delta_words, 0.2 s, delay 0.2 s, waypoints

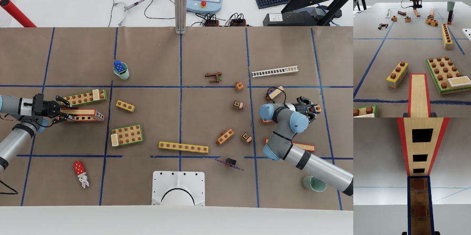R 672 1002 285, 93 33 15, -15 -2 99, 39. L -521 965 269, 82 58 3, 2 2 -100, 32. Camera 1103, -2 97 24, 100 2 0

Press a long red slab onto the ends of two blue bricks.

R left 40 up 10 near 10 tipnear 1 open 3 L right 0 tipnear 1 close 32
